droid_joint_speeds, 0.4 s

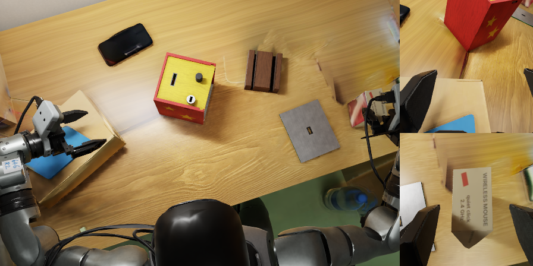R joints -5 -66 -35 7 24 68 50, 249 -417 118, 64 -3 -77, -4 -100 1, 63. L joints -44 76 -23 27 -53 24 -81, 298 213 134, 27 -85 -45, -83 -45 35, 82. Camera 97 10 942, 19 -3 -98, -15 -99 0

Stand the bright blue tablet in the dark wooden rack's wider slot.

[0.00, 0.00, 0.00, 0.00, 0.00, 0.00, 0.00, 0.21, -0.43, 0.09, -0.74, 0.37, 0.00, -0.39, -0.08, 0.00]
